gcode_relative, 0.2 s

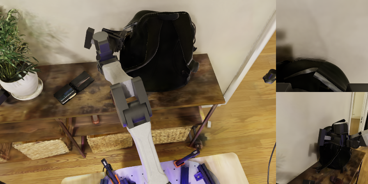R 674 27 318, 93 -34 -12, 1 -30 95, 24. Camera -70 93 999, 54 -9 -84, -16 -99 1

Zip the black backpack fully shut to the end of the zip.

G91 G1 X0.3 Y0.2 Z0.0 A0.0 B0.0 C0.0 S26.3
